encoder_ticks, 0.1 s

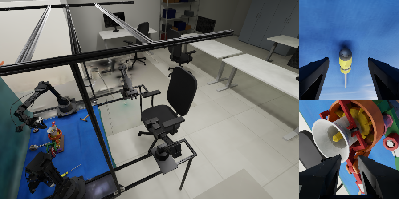R joints -29 17 -13 35 89 1, 107 -35 246, -54 23 -81, 67 -47 -58, 19. L joints 52 -6 62 -34 45 -27, 72 300 31, -42 -22 -88, 27 -96 11, 46. Camera -346 1033 1182, -32 -70 -63, -91 42 0
1716,2238,1903,2450,3064,2065,19,2640,1976,2758,1666,2559,1741,46

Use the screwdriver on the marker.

1715,2238,1894,2449,3066,2073,20,2625,1997,2769,1644,2539,1759,47
